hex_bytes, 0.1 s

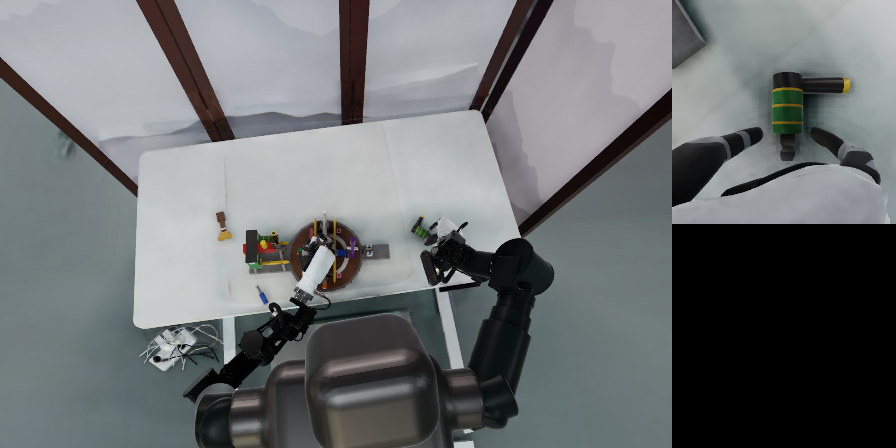R 264 1213 433, -48 86 14, 50 14 85, 37, tips -31 127 185, -37 179 193, -34 130 137, -57 133 135, -75 133 133. L -77 1090 377, -29 45 85, 92 -12 38, 27, tips 47 128 182, 54 171 190, 48 129 136, 70 130 131, 89 132 128. Camera 1244, -1 93 36, 100 2 0

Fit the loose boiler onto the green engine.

8008008008008008008A4800800800800800800800800800800800800800800800800800800800800800AC5800800800800800800800800800800800800800800800
